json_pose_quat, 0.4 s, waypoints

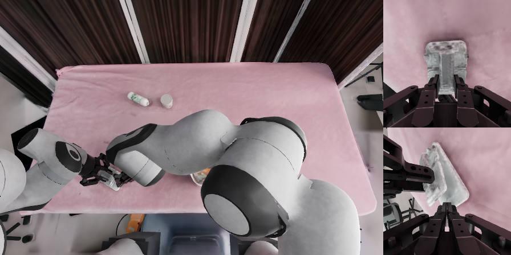R 270 295 28, -34 67 -66, 24 -62 -75, 1. L 298 350 50, -13 -28 -95, 89 -46 1, 22. Camera 154 -23 866, 40 4 -92, 1 -100 -3
{"right": {"position": [0.270, 0.295, 0.028], "rotation": [0.397, -0.893, -0.182, 0.108], "gripper": 0.001}, "left": {"position": [0.298, 0.350, 0.050], "rotation": [0.088, 0.845, 0.511, -0.131], "gripper": 0.022}}

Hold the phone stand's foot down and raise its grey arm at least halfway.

{"right": {"position": [0.272, 0.293, 0.022], "rotation": [0.393, -0.894, -0.183, 0.109], "gripper": 0.000}, "left": {"position": [0.305, 0.367, 0.064], "rotation": [0.187, 0.809, 0.484, -0.275], "gripper": 0.000}}
